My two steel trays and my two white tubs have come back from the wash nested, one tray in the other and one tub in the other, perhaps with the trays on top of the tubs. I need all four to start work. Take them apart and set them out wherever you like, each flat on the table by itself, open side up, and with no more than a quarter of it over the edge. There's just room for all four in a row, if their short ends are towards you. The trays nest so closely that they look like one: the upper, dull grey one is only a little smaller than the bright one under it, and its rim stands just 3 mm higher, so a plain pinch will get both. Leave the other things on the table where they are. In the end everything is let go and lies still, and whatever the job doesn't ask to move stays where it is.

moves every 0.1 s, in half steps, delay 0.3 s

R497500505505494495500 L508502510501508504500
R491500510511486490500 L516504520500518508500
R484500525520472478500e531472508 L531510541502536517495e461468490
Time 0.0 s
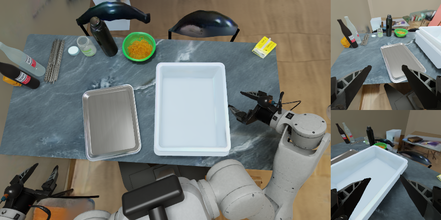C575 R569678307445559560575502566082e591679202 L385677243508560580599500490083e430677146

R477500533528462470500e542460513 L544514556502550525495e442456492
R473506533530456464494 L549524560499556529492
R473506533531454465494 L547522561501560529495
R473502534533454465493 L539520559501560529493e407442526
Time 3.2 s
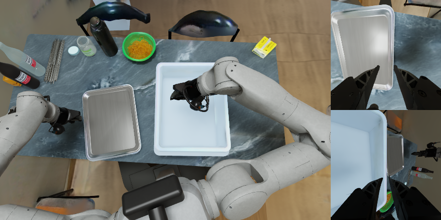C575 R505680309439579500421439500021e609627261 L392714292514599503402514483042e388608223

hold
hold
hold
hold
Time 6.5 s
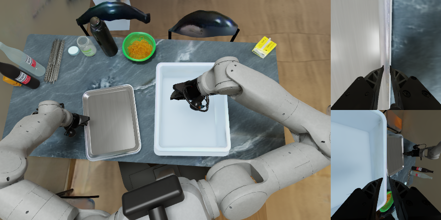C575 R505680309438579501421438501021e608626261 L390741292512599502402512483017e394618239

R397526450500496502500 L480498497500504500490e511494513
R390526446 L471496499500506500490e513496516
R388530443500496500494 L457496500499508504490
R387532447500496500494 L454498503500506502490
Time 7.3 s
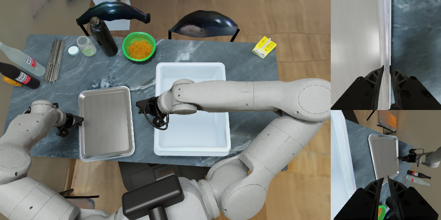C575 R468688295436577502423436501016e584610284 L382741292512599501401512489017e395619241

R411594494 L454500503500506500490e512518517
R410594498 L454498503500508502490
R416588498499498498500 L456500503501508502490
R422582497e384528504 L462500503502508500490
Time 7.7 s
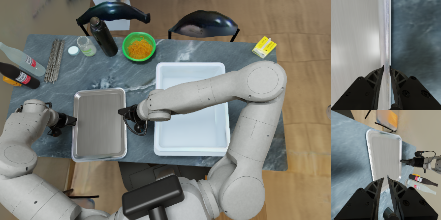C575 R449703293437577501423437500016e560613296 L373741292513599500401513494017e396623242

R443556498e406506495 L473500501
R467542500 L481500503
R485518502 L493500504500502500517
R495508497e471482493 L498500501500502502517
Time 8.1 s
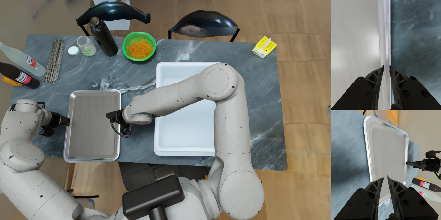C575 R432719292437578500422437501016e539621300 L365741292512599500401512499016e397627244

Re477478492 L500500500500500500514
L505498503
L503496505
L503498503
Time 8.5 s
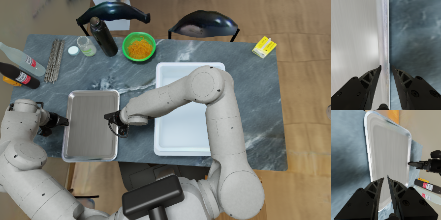C575 R429723292438578500422438501016e532620299 L363741292511599499401511500031e397629244

L503498503
hold
hold
hold
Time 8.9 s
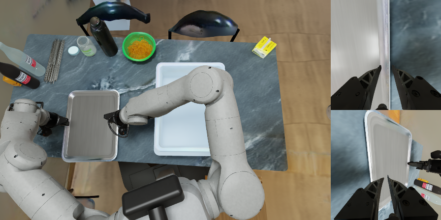C575 R429723292438578500422438500016e530619299 L363741292512599500401512500032e397629244

R498504500500500498500 L500488502
R496508499 L500478500
R494516499501500496500e469490490 L498458500499500504500
R494524500e460490488 L496444499500500506500
R491524504503500497500 L493456504501500513500
R492524506501500494500 L489478503501500519500
R494520500 L496502499500500515500
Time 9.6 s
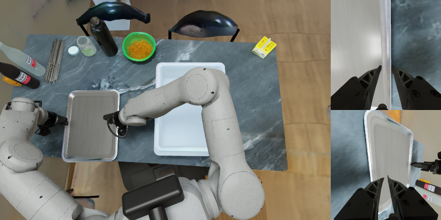C575 R428725292439579500421439500016e527619298 L364736292511599499401511500032e397624244

R498514501e472490489 L500512500500500508500
R498526500e466496487 L502510500
R495536503 L504506501
R495540503501500494500
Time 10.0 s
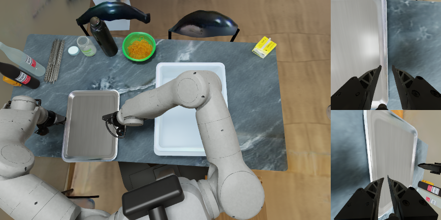C575 R427729292441580500420441500016e522620296 L362732292500600500400500500032e397617242

R494538499500500492500
R488526499e459504482 Le508500508
R488522499e460498480 Le508500510
R488514505
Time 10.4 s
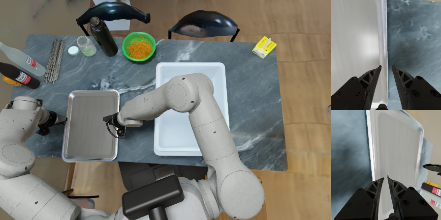C575 R425736292442582500418442499016e516621294 L362733292499600500400499500032e397617243

R488510507
R487510501
R488510497e477502486
R490510498e475500485
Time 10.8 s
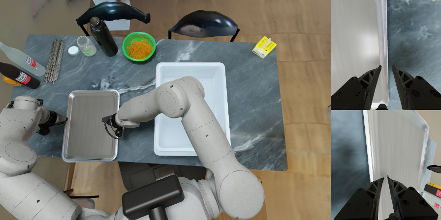C575 R423740292443582500418443500016e510622291 L362733293499600500400499500032e398617244

R492512498
R500500500500500500500
R500500500
hold
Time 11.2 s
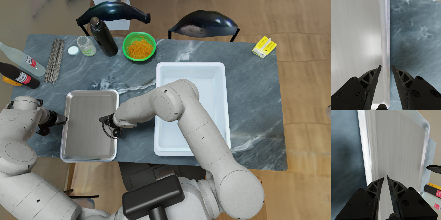C575 R420740292443582500418443500015e506623290 L362733292499600500400499500032e398617244

hold
hold
hold
L494512499
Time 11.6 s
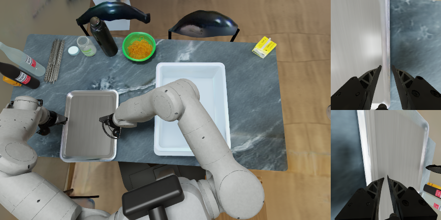C575 R420740293443582500418443500015e507623290 L362733292499600500400499500032e398618244

L488526497500496498500
L493528496500496500495
L499524496500498500495
Re490492491 L502514500500500500493
Re488490491 L500508500500500500495
L500504502500500500474
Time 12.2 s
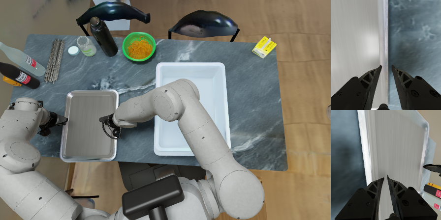C575 R420740292443582500418443500015e506623290 L361737292499600500400499498029e398621244

L501502502500500500476
L500500500500500500489
L500502498500500500490
L500502498500500500490
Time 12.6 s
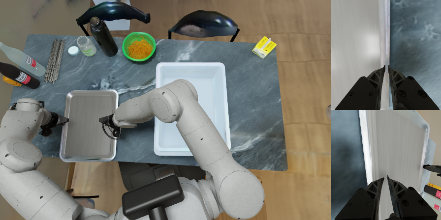C575 R420740292443582500418443500015e505622289 L361739292500600500400500498011e398622245

hold
hold
hold
R500488500 L498492500
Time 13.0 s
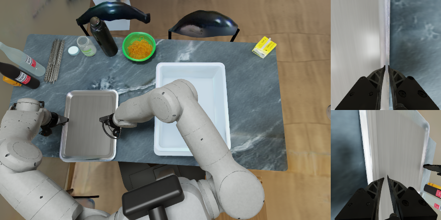C575 R420740293443582501418443500015e505622289 L361739292500600500400500498011e398622245

R500476500 L498484500
R504470499 L492478500
R510470500 L484476500500500502490
R526456502500500500509 L469484499500500506491
R536442503500500500509 L459492500500500508491
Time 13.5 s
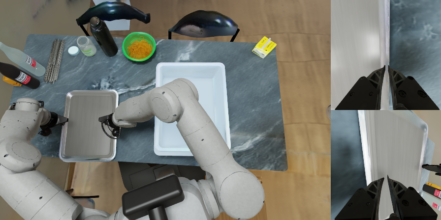C575 R420737292443582500418443500015e506619289 L361737292500600500400500498010e398621244

R547434503500500500509 L459500500500500508491
R553436501 L462508497500500506491
R562438501 L476508496
R564440501 L484508496
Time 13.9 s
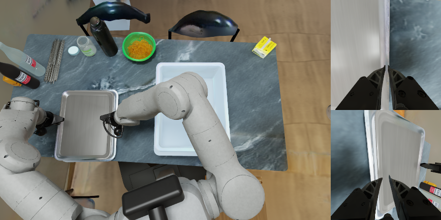C575 R426728293443582500418443500024e511610289 L355735293497600500400497499010e398621244

R564440501500502500505 L493504496498500501523
R564440501502502500505e576450494 L495502497498500501523
R562444501502500500505e578456493 L499492496498500500518
R558446500 L500478498
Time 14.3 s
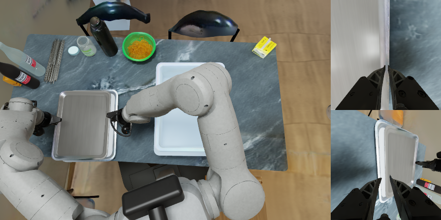C575 R438716293443582500418443500028e522597288 L352736293495600501400495499013e398624245

R543460500 L529468501501500502500
R531472501 L555462501
R515488500 L598468506501500502500
R504496501 L619474511501500504500
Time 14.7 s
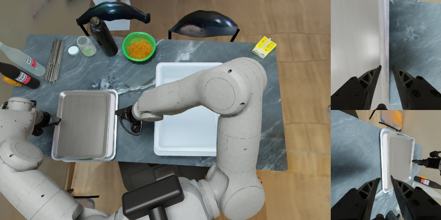C575 R449705293443582501418443500033e536589286 L352735292494600499400494499033e398622244

L638480508500502502500
L634480507501502504500
L632482506
L632484506501502504500
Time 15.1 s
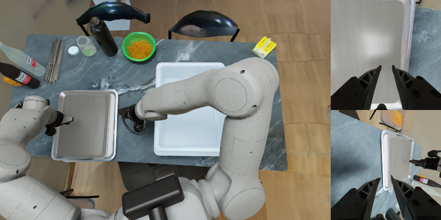C575 R452703293443582501418443500033e539586285 L371731292490600499400490498033e401608243

L622494506
L616502504499504504500
L597518501e525508525
L584530502e517520525
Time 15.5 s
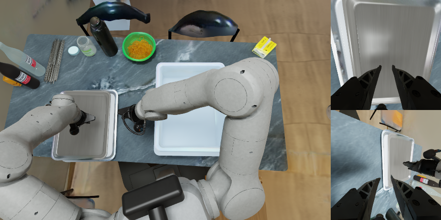C575 R452703293443582501418443500033e539586285 L397728292487599500401487497033e408600246

L563530497
L544522497
L521510499
L509504498
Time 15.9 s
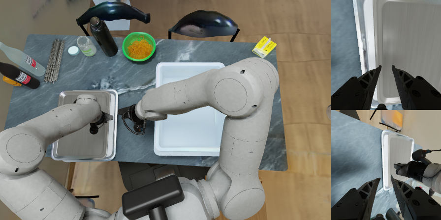C575 R452703293443582501418443500033e539586285 L415732293485599500401485498033e414601250

hold
hold
L499518504
L496534509
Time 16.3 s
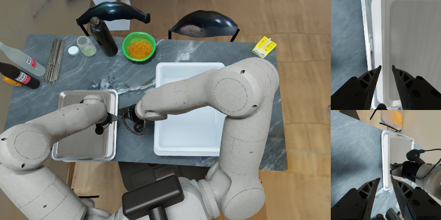C575 R452703293443582501418443500033e539586285 L419734293486599500401486498033e416603253

L497536505
L496530501
L496520499500502500495
L496514499500502500495
L498508501500500500469
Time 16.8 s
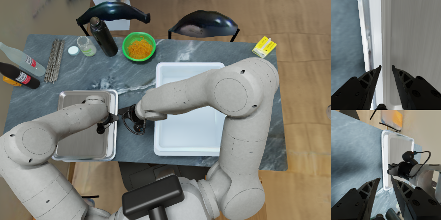C575 R452703293443582501418443500033e539586285 L418739294486599500401486499033e416606255

L498504501500500500472
L500500502500500500486
L502502500500500498489
L502502500500500498489
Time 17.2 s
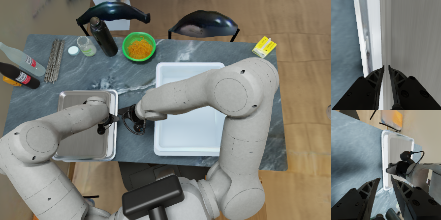C575 R452703293443582501418443500033e539586285 L418742294485599500401485499013e416609255

L502502500500500498489
L498494500
L496488501501500494490
L482474500500500490490
L467464500499498487490
L440464502500498490490
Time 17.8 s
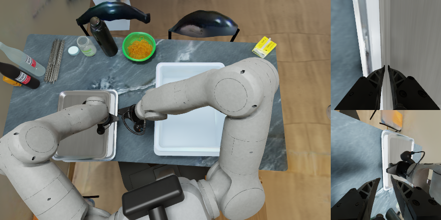C575 R452703293443582501418443500034e539586285 L418741294486599500401486500011e415608255

L419470502502498492490
L403476501501498494490
L399480502
L391488500
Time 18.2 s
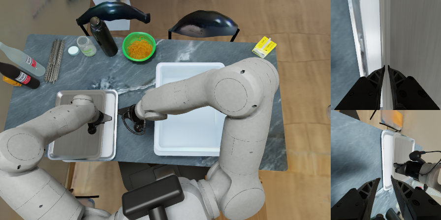C575 R452703293443582501418443500034e539586285 L411736294495600499400495501011e409605249

L387494499e462524472
L382500493e466530479
L382504493501496502491
L382506493500498506492
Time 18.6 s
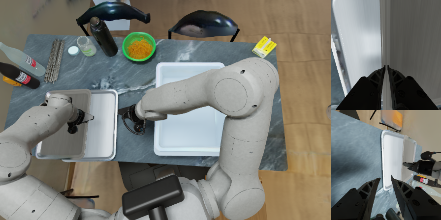C575 R452703293443582501418443500034e539586285 L390732294496600500400496501009e402607244

L385508492498498508492
L394514494500498510492
L403520492500498510492
L428526492500500510492
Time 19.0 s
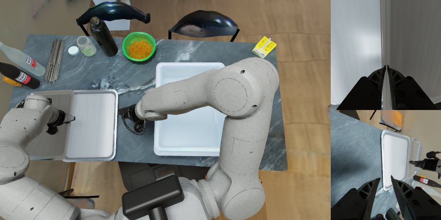C575 R452703293443582501418443500034e539586285 L368732294494600500400494501009e398614242

L442528492500500510492
L468530494499500506493
L483528496499500504492
L495522497
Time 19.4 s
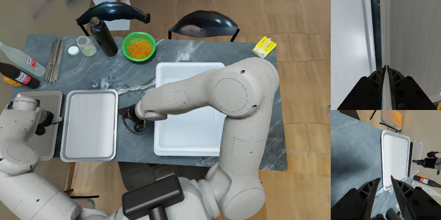C575 R452703293443582501418443500034e539586285 L351736293487599501401487500008e397622243

L499514498
L500506500500498502517
L502504500500498502517
L502500500500500500513
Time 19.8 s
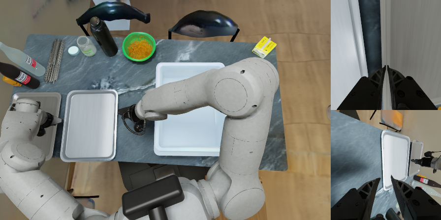C575 R452703293443582501418443500034e539586285 L347741293484599500401484501008e397627244

hold
hold
hold
R512492501 L500492498
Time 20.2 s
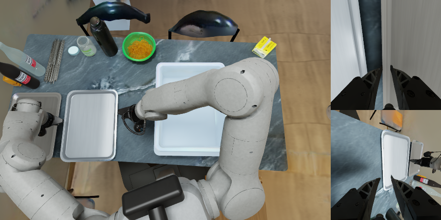C575 R452703293443582501418443500034e540586284 L347741293484599500401484500024e397627244

R523484499 L500482500
R545464501 L516460504499500498507
R564450499 L532444504500500494507
R578438503500500500505 L565428512502500490508
R584434500500500500505e612476448 L587418515501500486505
R587438505502502499506e618486441 L606414522502502482505
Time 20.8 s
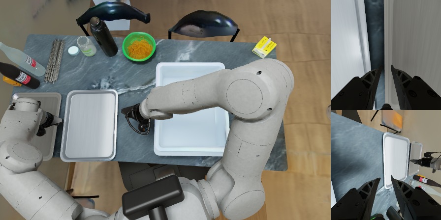C575 R458698293443582500418443500034e547583281 L350737292486599499401486500028e397623243

R587444505 L614414524502502482500
R592460511501502494500 L618416523502502484505e535422492
R599476516500502490500 L618418523502502484500e542426496
R602490521500502485505e572516452 L619428519501502486506
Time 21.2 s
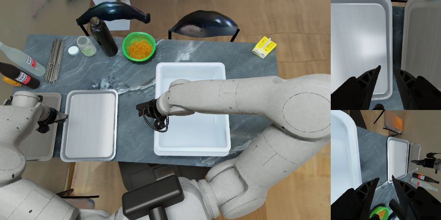C575 R476686293444583500417444500040e567578271 L369723294497600499400497500036e399608240

R605496524500502484505e566522457 L623438518501502486500
R603496526502502484505 L629444520501502488505
R605496526502504484500 L629448520500502490500e559452511
R605498526502504484500 L631452518500502490506e566454514
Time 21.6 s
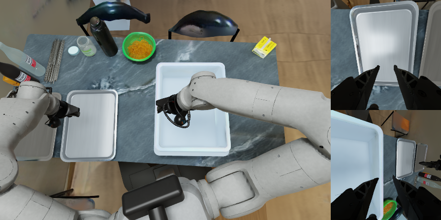C575 R497682295452588499412452500044e582579259 L394709298509600500400509500043e406595239

R605498526502504484500e538520462 L630454518500502490500
R605498526500502484506e537522468 L630454518500504490506
R603498526500502485506 L630454518500504490500
R605500526502504484506 L630458516500502490500
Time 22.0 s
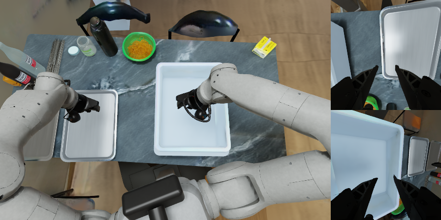C575 R519683300464593500407464500048e590581251 L421699301519598500402519500049e416586240

R607500525502504484500 L630462516500502490500
R606502520500502485500 L628472515500504492500
R605506518500502490500 L628482515500504494500
R596512512501502494500e538538472 L618492515499502496500
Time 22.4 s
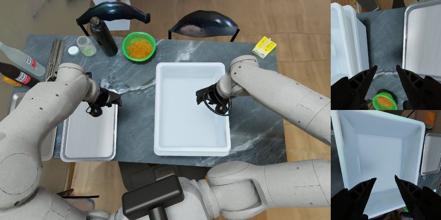C575 R541683304475597500403475501055e596584245 L448690305528596500404528500054e428580242

R585516507 L610498513501502496500e551506519
R559512502 L578500509e528508513
R539506501 L554500507
R516502502 L523500506
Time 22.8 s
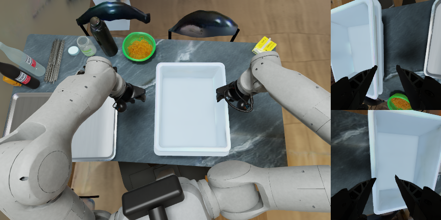C575 R562685307483599500401483500056e601589241 L473687308533594499406533501054e442579245

R503500503e496494501 L508500502
Re493492502
hold
hold
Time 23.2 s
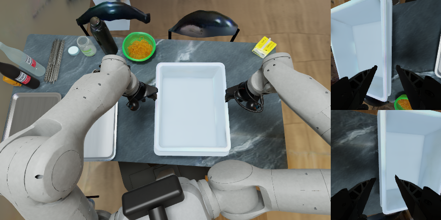C575 R568687307482598500402482501056e604593238 L482687309534594499406534502054e446580247

hold
R500516502 L506516501
R498534501 L514534503
R494560500 L523560499
R492576500e507524537 L529574499e492544539
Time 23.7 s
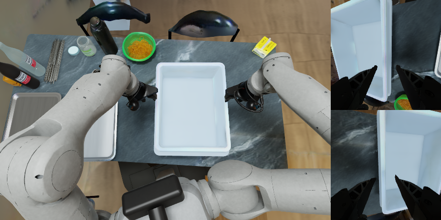C575 R569687308482598501402482501056e604593239 L482688309534594500406534502054e446580247

R491570496496500499490e501518535 L526570494496502499492e487544536
R492556492496500499490 L526554494497500497492
R490536498500500502489 L517538498499500498490
R493526496498500501494 L511526497498500500494e490520514
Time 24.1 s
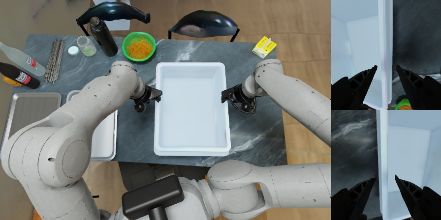C575 R568699309482598501402482502054e606597243 L486699310533594500406533502052e447585252

R497514497498500500460e491490512 L504514499500500500460e484514508
R499506498500500500460e487482509 L504504499500500498460
R502500499500500498472 L500500500500500500473
R503502497500500498488 L498502500500500500485
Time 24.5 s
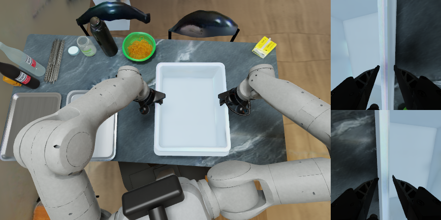C575 R566706308482598500402482502035e606600246 L489706310533594499406533502034e446590256

R503502497500500500488 L498502500498500500485
R503502497498498500488 L498502500498500500485
R503502497
hold
